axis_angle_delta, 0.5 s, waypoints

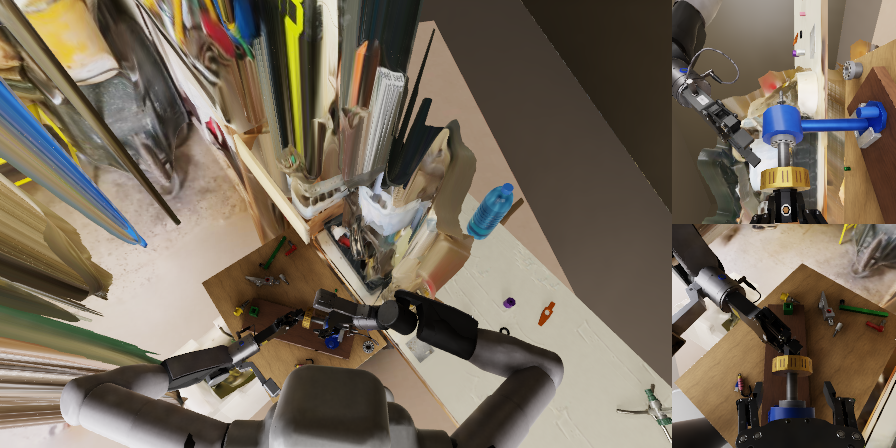R 311 54 146, 15 68 -72, 98 -21 0, 70. L 326 122 98, 59 -81 -1, -1 0 -100, 24. Camera 37 12 1202, 47 2 -88, 5 -100 1

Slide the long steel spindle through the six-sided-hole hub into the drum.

right position: -0.4 -1.8 2.9; rotation: -1.00 0.02 -0.01 1.6; gripper: 7.0
left position: 0.0 0.0 0.0; rotation: -0.72 -0.17 -0.67 0.1; gripper: 0.0
